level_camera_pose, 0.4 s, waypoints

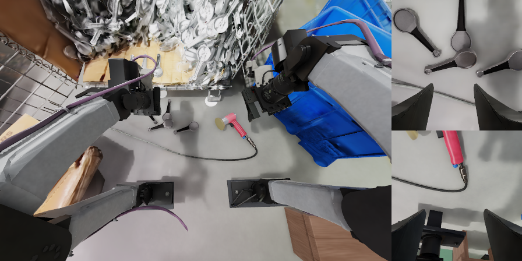R 227 420 202, -4 99 14, 95 -1 32, 78. L -188 463 249, 3 85 53, 100 -1 -5, 53. Camera 641, -2 95 32, 100 2 0
R557605300496599514595499532078 L453616312503585553600499495053

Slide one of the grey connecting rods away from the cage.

R555638304500600498585501553078 L457647333503573569600500496048
